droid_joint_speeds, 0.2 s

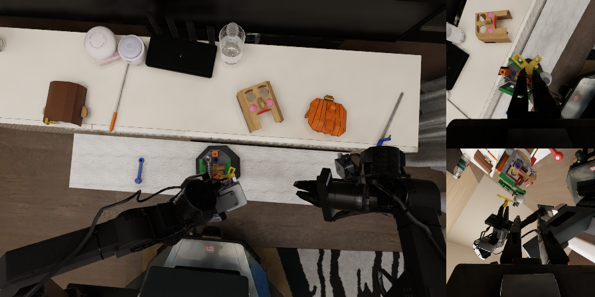R joints -2 95 -96 73 57 41, 335 -207 247, -1 81 -58, -76 -38 -52, 21. L joints -62 103 -91 20 24 27, 337 -38 236, 41 -49 -77, -88 -45 -18, 9. Camera 384 -34 870, 5 1 -100, 8 -100 -1

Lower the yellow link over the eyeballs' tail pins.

[0.00, 0.00, 0.00, 0.00, 0.00, 0.00, 0.79, -0.05, 0.03, -0.11, 0.31, 0.22, -0.76, 1.00]
